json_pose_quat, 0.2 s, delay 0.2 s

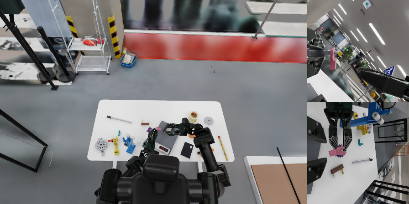R 459 -73 185, 20 85 -49, 97 -24 -1, 33. L 478 15 145, 94 -32 14, -16 -75 -64, 11. Camera -109 45 1399, 56 -1 -83, 2 -100 2
{"right": {"position": [0.459, -0.073, 0.185], "rotation": [0.316, -0.682, -0.529, -0.393], "gripper": 0.033}, "left": {"position": [0.478, 0.015, 0.145], "rotation": [0.143, -0.570, 0.324, -0.741], "gripper": 0.011}}

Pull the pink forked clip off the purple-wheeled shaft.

{"right": {"position": [0.471, -0.057, 0.170], "rotation": [0.330, -0.613, -0.587, -0.413], "gripper": 0.032}, "left": {"gripper": 0.000}}
